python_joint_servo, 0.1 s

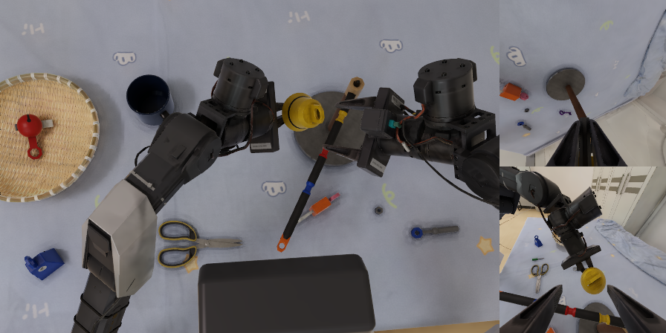R joints 25 92 -97 37 21 -43, 379 -115 330, 38 67 -64, 92 -36 16, 60. L joints -41 130 -135 39 -6 -121, 447 -52 226, 36 -63 -69, 90 3 44, 11. Camera 168 32 1002, 23 -2 -97, -8 -100 0
right.servo_j([0.443, 1.604, -1.697, 0.646, 0.366, -0.753])
right.gripper.move(0.060)
left.servo_j([-0.709, 2.262, -2.362, 0.677, -0.110, -2.108])
left.gripper.move(0.011)

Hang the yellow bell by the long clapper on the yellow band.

right.servo_j([0.438, 1.677, -1.876, 0.808, 0.368, -0.902])
right.gripper.move(0.061)
left.servo_j([-0.713, 2.269, -2.385, 0.692, -0.096, -2.113])
left.gripper.move(0.000)
